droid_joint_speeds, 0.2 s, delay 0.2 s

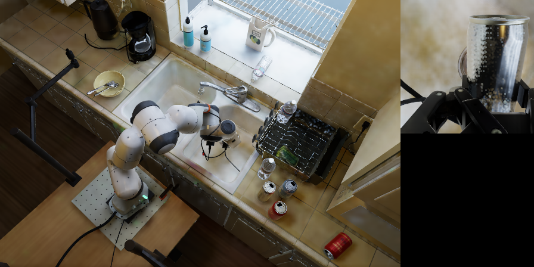R joints -29 21 9 -129 33 159 8, 555 -185 -92, 28 16 -95, 80 51 32, 57. Camera -112 -551 1417, 35 29 -89, 64 -77 0

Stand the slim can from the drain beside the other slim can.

[-0.31, -0.46, 0.00, -0.23, 0.59, -0.47, 0.13, 0.36]
